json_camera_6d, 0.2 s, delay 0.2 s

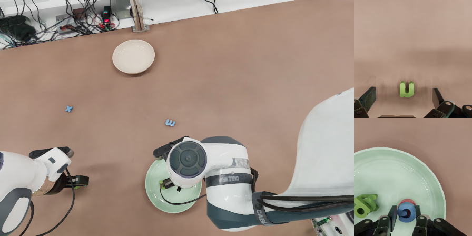R 22 211 676, 0 39 92, 90 -40 16, 30. L -372 245 692, 0 39 92, 99 -12 5, 84. Camera 747, 0 -38 -92
{"right": {"position": [0.022, 0.211, 0.676], "rotation": [-0.429, -0.833, 0.350, 0.903, -0.396, 0.164], "gripper": 0.030}, "left": {"position": [-0.372, 0.245, 0.692], "rotation": [-0.133, -0.914, 0.384, 0.991, -0.124, 0.048], "gripper": 0.084}}

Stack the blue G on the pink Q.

{"right": {"position": [0.022, 0.206, 0.665], "rotation": [-0.429, -0.833, 0.350, 0.903, -0.396, 0.164], "gripper": 0.047}, "left": {"position": [-0.372, 0.245, 0.692], "rotation": [-0.132, -0.914, 0.383, 0.991, -0.124, 0.048], "gripper": 0.024}}
